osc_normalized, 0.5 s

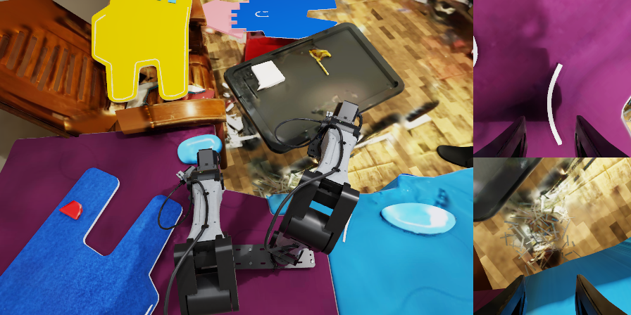R 297 -243 121, 32 -13 -94, -34 -94 2, 41. L 183 141 45, 18 20 -96, 74 -67 -1, 39. Camera -104 29 838, 48 1 -88, -2 -100 -2

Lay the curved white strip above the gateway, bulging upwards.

[0.000, 0.000, 0.000, 0.000, 0.000, 0.000, 0.18, 0.005, 0.007, -0.086, 0.000, 0.000, 0.000, 0.19]
